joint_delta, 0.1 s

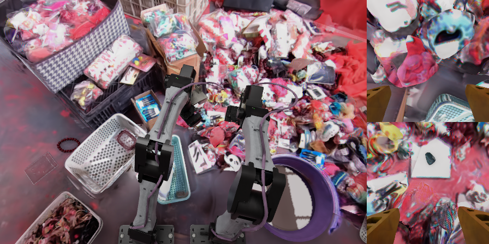R joints -13 106 83 -41 1 1, 432 -237 117, 42 -12 -90, -25 -97 1, 69. L joints -16 132 126 -77 6 35, 451 -16 110, 7 -13 -99, -78 -62 2, 89. Camera 63 5 884, 41 -1 -91, 0 -100 1

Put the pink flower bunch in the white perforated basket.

R500500500500500500499 L529500485524550664503
